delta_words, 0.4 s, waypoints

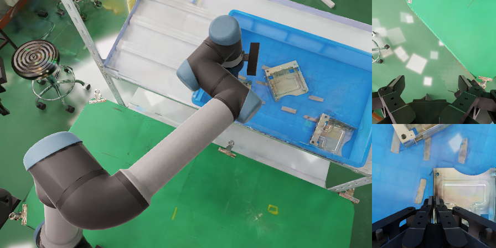R 164 803 528, 25 96 15, -17 19 -97, 3. L -596 811 444, 0 100 -1, 39 -1 -92, 85. Camera 1135, 0 91 41, 100 0 0

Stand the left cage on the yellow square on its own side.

R left 4 up 75 near 7 tipaway 0 close 3 L right 0
